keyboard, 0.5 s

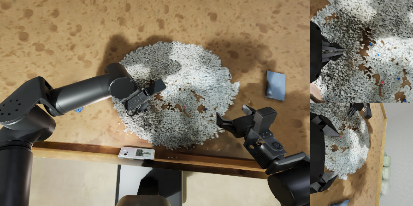R 298 598 95, -23 60 77, 96 2 27, 107. L -52 736 134, 9 99 6, 55 1 -83, 6. Camera 762, 1 98 19, 100 -1 0

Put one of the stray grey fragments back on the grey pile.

L> s1 z12
